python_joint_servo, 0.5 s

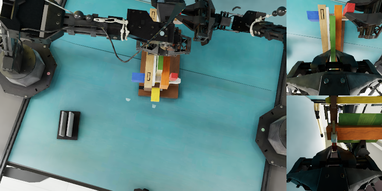R joints -49 32 20 120 81 32, 265 -7 179, -18 97 17, -98 -18 -2, 15. L joints 11 23 -16 14 84 -90, 138 15 173, 24 6 -97, 18 -98 -2, 15. Camera -206 -21 979, 23 6 -97, 26 -97 0
right.servo_j([-0.861, 0.567, 0.344, 2.088, 1.408, 0.564])
right.gripper.move(0.015)
left.servo_j([0.198, 0.402, -0.286, 0.253, 1.463, -1.573])
left.gripper.move(0.015)

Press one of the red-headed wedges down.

right.servo_j([-0.864, 0.651, 0.338, 2.080, 1.416, 0.515])
right.gripper.move(0.000)
left.servo_j([0.198, 0.402, -0.286, 0.253, 1.464, -1.574])
left.gripper.move(0.000)
